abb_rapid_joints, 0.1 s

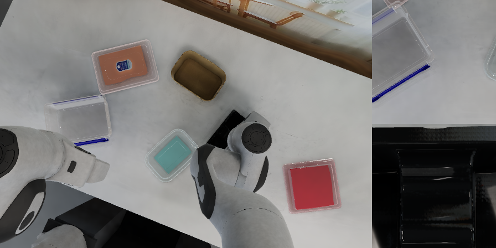R joints 8 31 0 -129 0 160 -21, 525 -148 24, 0 0 -100, 96 -27 0, 37. L joints 0 -38 1 -159 0 121 44, 325 224 299, -2 0 -100, 2 -100 0, 78. Camera 438 -14 973, 8 4 -100, 40 -92 0
T_ROB_R: MoveAbsJ [7.8,31.2,0.4,-128.8,-0.3,159.9,-21.3], vmax, fine, tool0;
T_ROB_R: g_MoveTo 36.9;
T_ROB_L: MoveAbsJ [-0.4,-37.9,0.6,-159.5,0.4,120.5,43.9], vmax, fine, tool0;
T_ROB_L: g_MoveTo 78.0;

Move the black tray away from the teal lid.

T_ROB_R: MoveAbsJ [7.7,30.8,0.4,-129.0,-0.3,159.7,-21.4], vmax, fine, tool0;
T_ROB_R: g_MoveTo 30.8;
